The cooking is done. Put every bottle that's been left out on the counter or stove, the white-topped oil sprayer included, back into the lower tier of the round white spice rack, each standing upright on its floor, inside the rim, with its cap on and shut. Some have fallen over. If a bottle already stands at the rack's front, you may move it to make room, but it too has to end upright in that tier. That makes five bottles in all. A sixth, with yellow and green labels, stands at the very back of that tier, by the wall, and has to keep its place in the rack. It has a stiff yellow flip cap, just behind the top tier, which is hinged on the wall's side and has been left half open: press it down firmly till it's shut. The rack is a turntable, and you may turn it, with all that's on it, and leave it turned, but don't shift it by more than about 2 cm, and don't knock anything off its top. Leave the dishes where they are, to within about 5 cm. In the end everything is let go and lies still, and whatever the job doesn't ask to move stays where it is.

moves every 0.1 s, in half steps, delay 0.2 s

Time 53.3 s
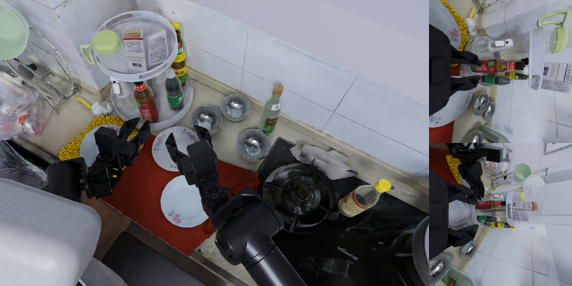C564 R481685349465534587593500537057e548660219 L447713373525533591596500473022e355698275

R543480473494496497494e511474463 L553512532496482501492e584512540
R562472471494498497495 L568514536494482500494e598508551
R538482481 L548506525499490499500
R539482482497498497494 L541506529499490499495
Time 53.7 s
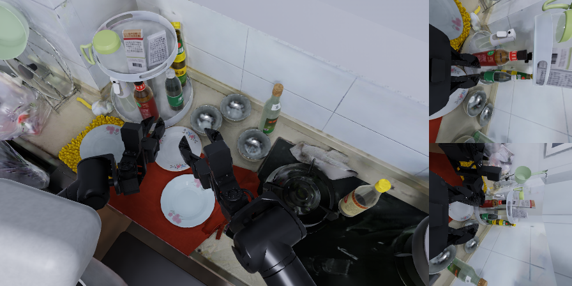C564 R489681344463537585592500540052e551654212 L457715377514537592599500485015e373702280

R543482473494494497494 L543512542496484501495e569490550
R563472472494496494495 L556512552494482500500e581482563
R544482484 L540504536500490500500
R537484488497500497500 L537508533499490501500
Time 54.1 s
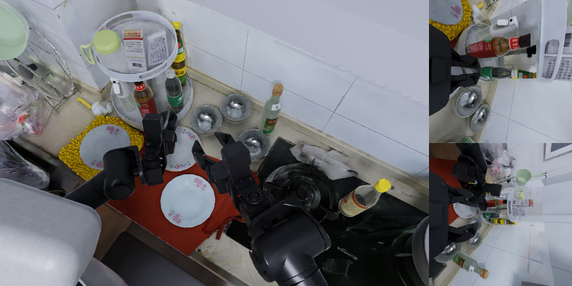C564 R497677339460540582590500543046e553647206 L466717384504539592600500496009e387701287

R534488480494498497500 L542514543496486501500e567472546
R546482481496500496500 L550510552496484499500e577462556
R531486488 L536504538499490501500
R524492493497500500494 L522518524499494501493
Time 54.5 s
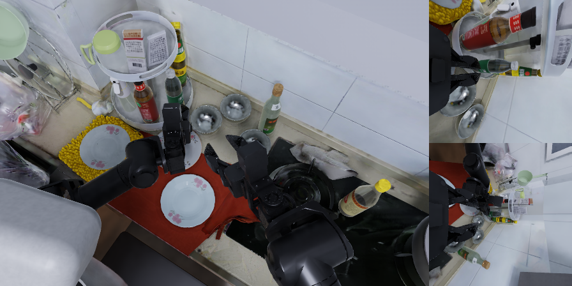C564 R504673335459544580589500545045e553642202 L474720392496541591600499505007e399697295

R517494491497498500494 L512530522499494501493
R523494494 L509532523499494501500e522478532
R517496494 L509520517e515480531
R511498497 L502516510
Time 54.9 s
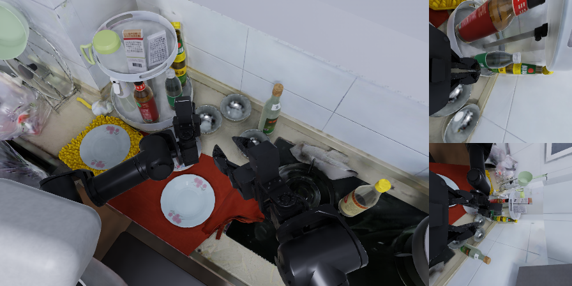C564 R508671333459545579589500546040e554639199 L478725398490543590599499511000e407692301

R506500500e499508501 L496518504
Re499508504 L494518503
L494516503e493492521
L496514501e493490524
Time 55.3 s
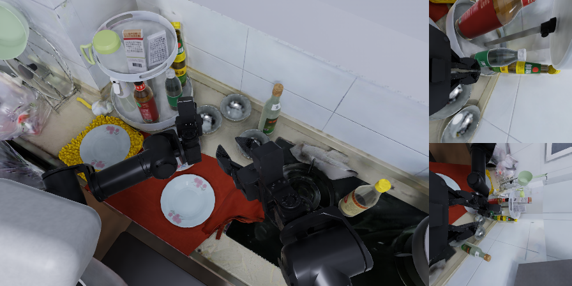C564 R510671333459545580589500546040e553639198 L478728400490542590599500511000e408690304

L497506506
L496510501
L496514501
L494516500
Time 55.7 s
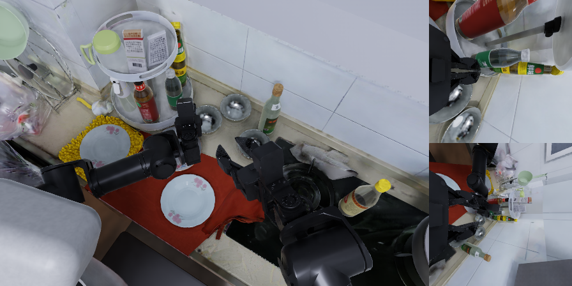C564 R510671333459545580589500546040e553639198 L478729401490541590599499511000e407690306

L494514497e499494513
L494514497e499494513
L494514497
L494514497
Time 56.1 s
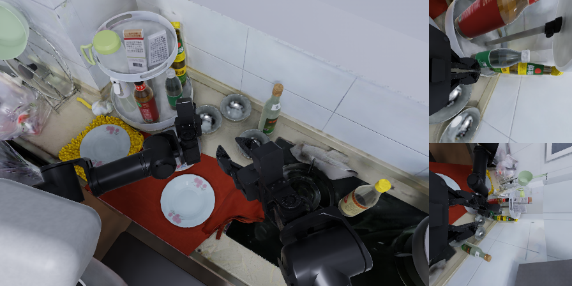C564 R510671333459545579589500546040e553639198 L478729401490541591599498511000e406689307

L494514497
L494514497
L494514497
L494514497
L494514497
L494514497
L494514497
L494514497
L494514497
L480512475
L465512452497504503500
L457512441497512503500
L453512443499516501500
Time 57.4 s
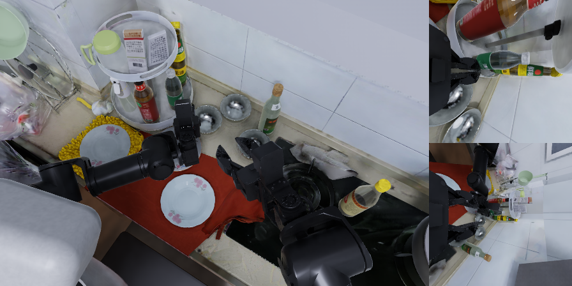C564 R510671333459545579589500546040e553639198 L475729397491541591599499511000e401691307

L446512447499518501500
L443512450497522503500
L439512457497524503500
L434512464497526503500e384496479
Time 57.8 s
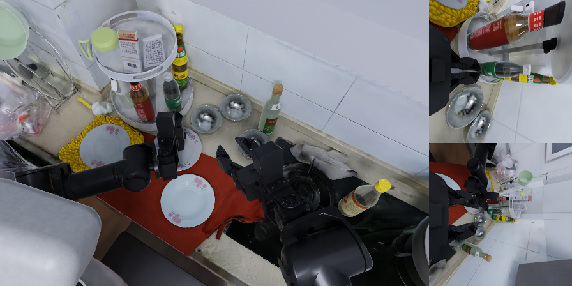C564 R510671333459545579589500546040e553639198 L465729388502541591600499498000e381695304

L430512471499526504500e382486478
L425512477497524503500
L422512486497524503500
L422512491499524504500
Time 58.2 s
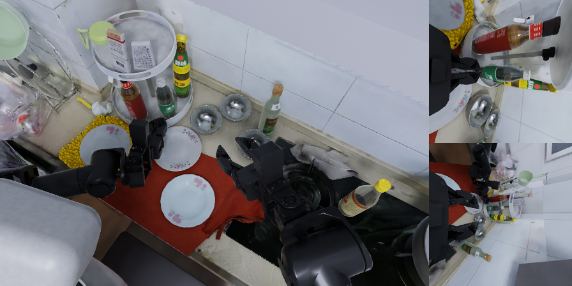C564 R510671333459545579589500546040e553639198 L453729382520541589598499479000e359691302

L422512497499524504500
L422512502499524504500
L422512514499524504500
L424512518499524504500
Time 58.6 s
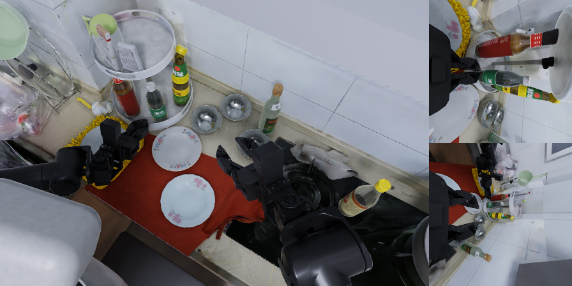C564 R510671333459545579589500546040e553639198 L442729382534541585593499464000e340681304

L425510528500522506500
L428512534500520506500
L431512542500518506500
L434510545499518504500
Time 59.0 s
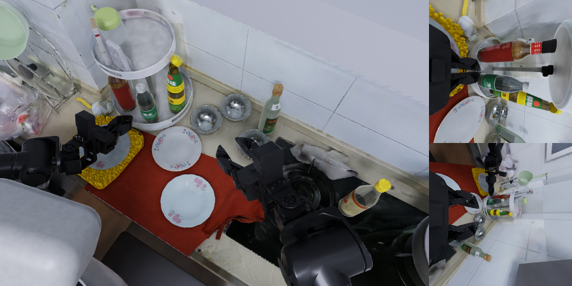C564 R510671333459545579589500546040e553639198 L429729386548541578585499448000e327664307

L441510549499516504500
L451510545500512506500e492480503
L462510536501510504500e496492499
L475510520
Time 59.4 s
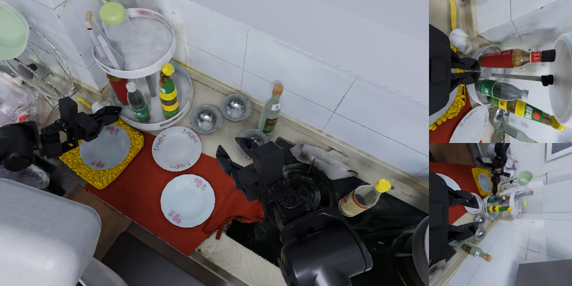C564 R510671333459545579589500546040e553639198 L419729395559541570576500436000e323653310

L479510519499502501500
L483510517497504503500
L480510520497504503500
L483510517500504503500
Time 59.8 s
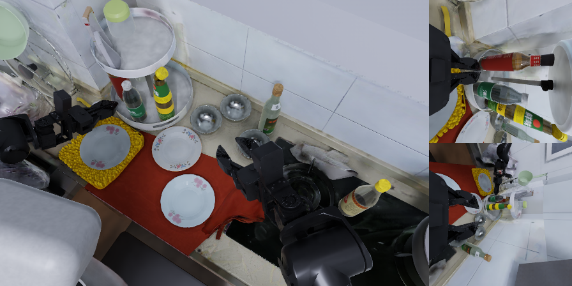C564 R510671333459545579589500546040e553639198 L416729399562541567574500432000e322653310

L485510516
L485510513499502501500
L486510512497504503500
L485510513
